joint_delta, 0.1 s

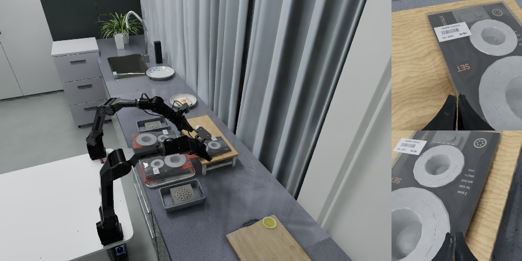R joints 2 103 -92 37 45 -28, 483 -194 174, 64 43 -64, 37 -90 -23, 0. L joints -35 117 -119 10 47 -26, 485 -22 174, 68 -33 -65, -33 -93 13, 0. Camera 84 -1063 977, 31 75 -59, 92 -38 0

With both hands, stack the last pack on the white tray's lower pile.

R500508505506492492500 L502505508502486499500
